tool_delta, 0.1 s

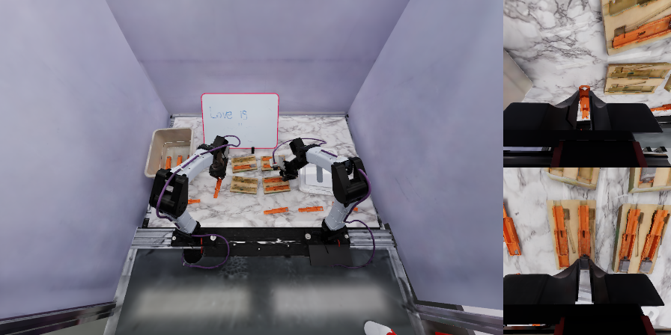R 166 919 462, -55 83 -8, -12 2 99, 19. L -161 890 455, 3 97 24, 99 1 -15, 22. Camera 957, 0 87 49, 100 0 0

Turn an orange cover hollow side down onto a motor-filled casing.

R502502497499499500481 L500500500500500500478
